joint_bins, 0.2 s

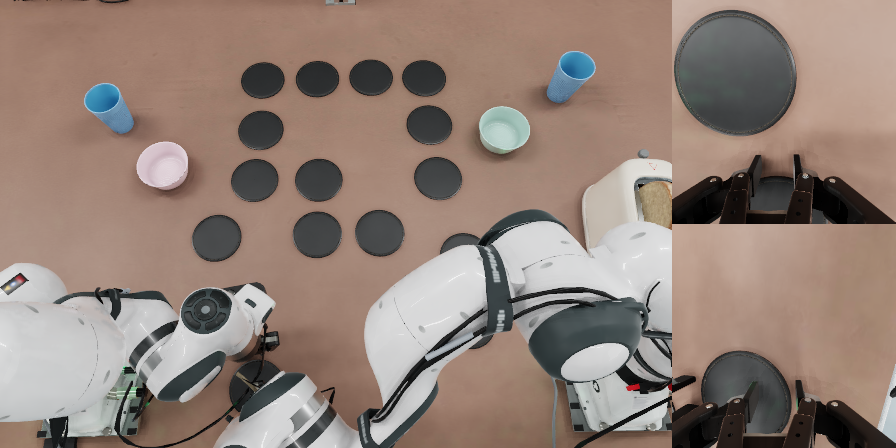R joints 73 55 36 -86 -51 123 -150, -94 170 15, 20 4 -98, -96 -17 -20, 42. L joints 49 -9 -146 -165 -51 169 -57, 19 207 11, -5 -1 -100, 18 -98 0, 36. Camera -90 17 1032, 36 1 -93, -1 -100 -2

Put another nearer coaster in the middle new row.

127 128 128 127 127 128 129 122 128 128 128 128 128 128 128 103
